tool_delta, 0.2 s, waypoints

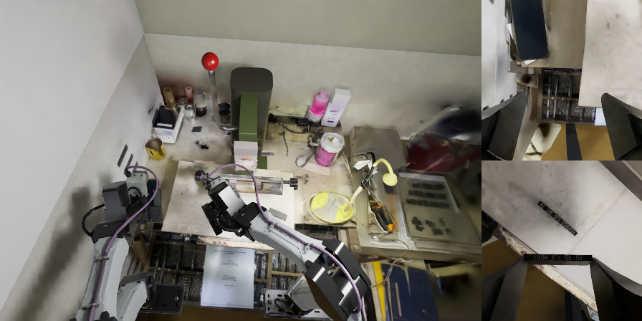R -33 854 323, -32 82 47, 83 1 55, 70. L -293 833 347, 3 71 70, 100 -1 -4, 87. Camera 947, 2 84 54, 100 -2 0

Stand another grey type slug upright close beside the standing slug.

R534500498482532528490 L500500500500500500501
